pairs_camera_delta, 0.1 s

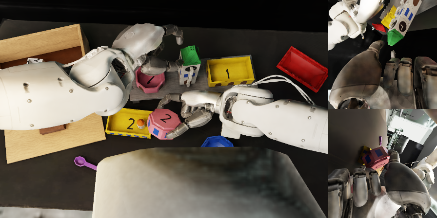R 13 40 714, -69 62 37, 23 67 -71, 82, tips -66 -43 202, -67 -142 202, -28 -75 100, -8 -78 93, 10 -86 82. L 35 -133 622, 66 7 74, -4 -99 14, 37, tips -49 73 196, -47 119 197, -26 77 97, -6 79 93, 13 86 84. Camera 783, 0 -30 -96

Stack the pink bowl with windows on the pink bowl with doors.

R: position x=-5 y=-11 z=-12 rotation rx=-14.5 ry=-1.9 rz=+7.9 grip=-43 | L: position x=-33 y=+20 z=-12 rotation rx=+11.5 ry=+3.4 rz=+4.2 grip=+43 thumb thumb_x=-8 thumb_y=-18 thumb_z=+2 index index_x=-9 index_y=+23 index_z=+2
